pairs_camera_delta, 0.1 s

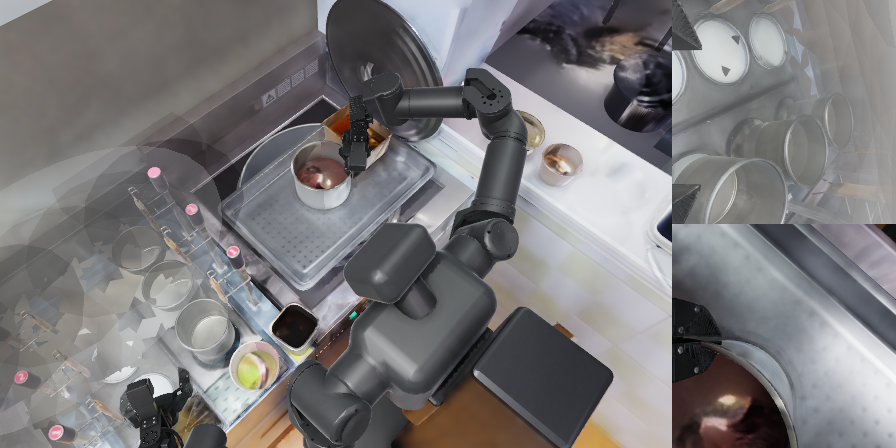R 44 -155 1442, -3 52 85, -100 -5 -1, 5. L -430 360 1148, -34 -38 86, 92 -30 23, 108. Camera 1331, 0 -49 -87

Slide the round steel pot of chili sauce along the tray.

R: position x=-5 y=-12 z=+7 rotation rx=+0.1 ry=+0.5 rz=+0.8 grip=-5
